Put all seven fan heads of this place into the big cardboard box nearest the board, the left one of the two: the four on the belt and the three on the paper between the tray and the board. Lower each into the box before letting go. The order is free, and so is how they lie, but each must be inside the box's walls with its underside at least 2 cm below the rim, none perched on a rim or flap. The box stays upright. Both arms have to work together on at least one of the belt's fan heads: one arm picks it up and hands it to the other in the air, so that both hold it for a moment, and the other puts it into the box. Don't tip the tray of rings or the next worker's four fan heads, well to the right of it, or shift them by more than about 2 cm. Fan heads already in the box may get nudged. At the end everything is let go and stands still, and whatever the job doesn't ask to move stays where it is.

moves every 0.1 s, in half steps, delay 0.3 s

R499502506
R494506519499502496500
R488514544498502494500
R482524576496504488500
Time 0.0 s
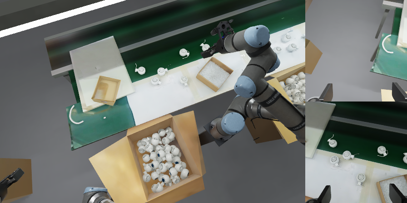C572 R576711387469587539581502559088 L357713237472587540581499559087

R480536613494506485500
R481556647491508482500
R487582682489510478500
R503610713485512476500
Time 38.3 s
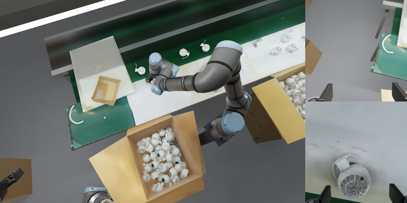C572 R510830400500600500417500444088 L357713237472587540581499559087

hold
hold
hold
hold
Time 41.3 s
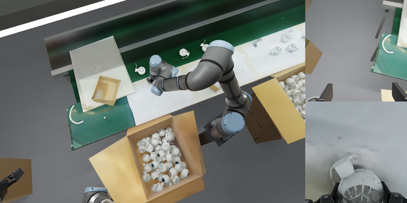C572 R510842403500600500417500444063 L357713237472587540581499559087

R498472501
R498482501
R498488501
R498492501
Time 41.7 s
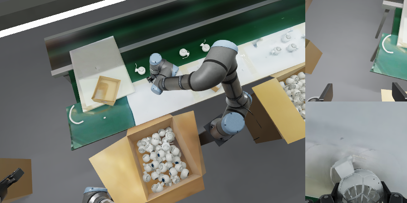C572 R511836402500600500417500444063 L357713237472587540581499559087

R498494501
R498494501
hold
hold
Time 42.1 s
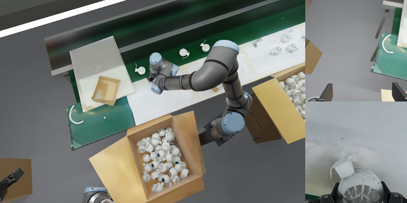C572 R511835402500600500417500444063 L357713237472587540581499559087

hold
hold
hold
hold
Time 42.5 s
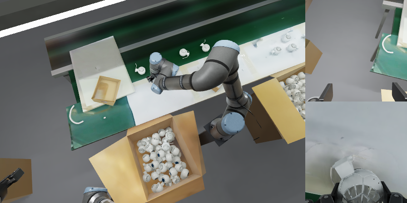C572 R510834403500600500417500444063 L357713237472587540581499559087

R494502492500498500490
R475498464500490500490
R447494420500480500490
R416490365500466500490
R393484308500452500490
R378480252500438500490
R403484292500450500490
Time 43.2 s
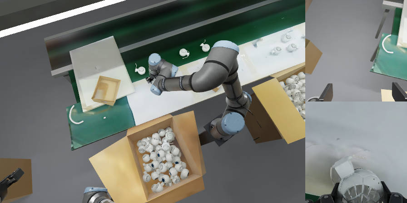C572 R507834399500600500419500441063 L357713237472587540581499559087

R406482256500442500490
R416480220500434500490
R436484270500446500490
R448482229500438500490
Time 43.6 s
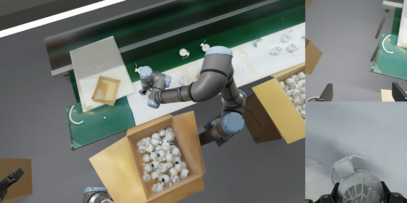C572 R494832374500600500434500425063 L357713237472587540581499559087

R468488299500454500490
R478484256500444500490
R495482218500434500490
R502486268500444500490
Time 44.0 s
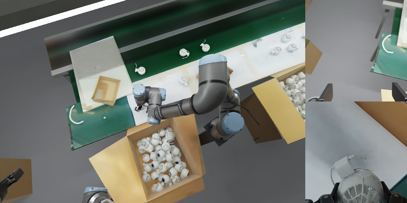C572 R485830344500600500454500411063 L357713237472587540581499559087

R521484239500438500490
R542484230500434500490
R538486285500448500490
R555486281500446500490
